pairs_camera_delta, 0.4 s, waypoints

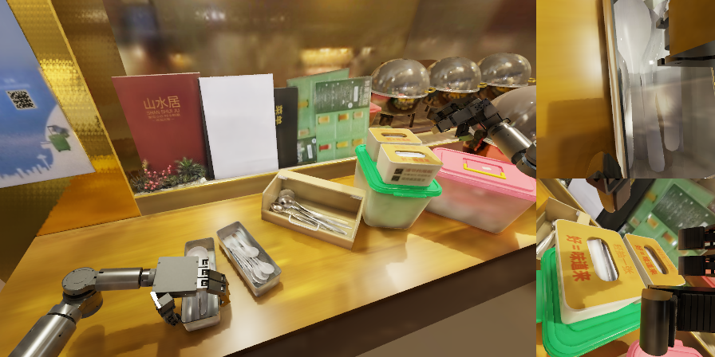R 541 -164 735, -69 23 69, -62 32 -72, 69, tips -59 -53 145, -78 -131 143, -55 -152 142, -6 -90 62. L -199 353 648, -6 91 42, 79 -21 57, 96, tips -58 61 141, -84 174 130, -55 187 129, -11 105 32. Base. Camera 706, 0 -81 -58

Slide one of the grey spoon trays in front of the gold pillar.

R: position x=+0 y=+0 z=+0 grip=+3 thumb thumb_x=+0 thumb_y=+0 thumb_z=+0 index index_x=+0 index_y=+0 index_z=+0 middle middle_x=+0 middle_y=+1 middle_z=+0 ring ring_x=+0 ring_y=+0 ring_z=+0 | L: position x=-63 y=+0 z=+0 rotation rx=+0.5 ry=-5.4 rz=-3.6 grip=-26 thumb thumb_x=+0 thumb_y=+0 thumb_z=+0 index index_x=+0 index_y=+0 index_z=+0 middle middle_x=+0 middle_y=+0 middle_z=+0 ring ring_x=+0 ring_y=+0 ring_z=+0 | base forward=+0 left=+0 turn_left=-0.1
